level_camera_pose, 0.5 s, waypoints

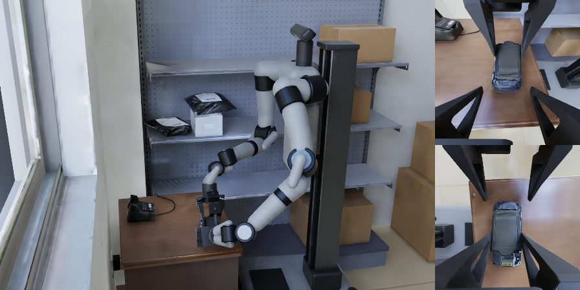R -23 877 1596, 6 92 -39, -99 0 -15, 54. L -14 900 1514, -13 53 84, 99 0 16, 87. Camera 935, 0 34 94, 100 0 0
R494719649506592461401500485054 L497725629487553584599500516087

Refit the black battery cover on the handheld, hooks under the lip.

R494723651509585448401502485044 L496728635487553584599500516082
